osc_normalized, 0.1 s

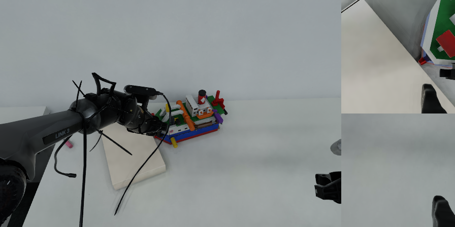R 231 -275 173, 61 4 -79, 7 -100 0, 21. L 432 110 106, 47 -15 -87, -30 -95 1, 30. Camera 37 36 585, 68 1 -73, -1 -100 -3

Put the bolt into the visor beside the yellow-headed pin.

[0.000, 0.000, 0.000, 0.000, 0.000, 0.000, 0.58, 0.002, 0.045, -0.012, 0.003, -0.001, 0.055, 0.37]
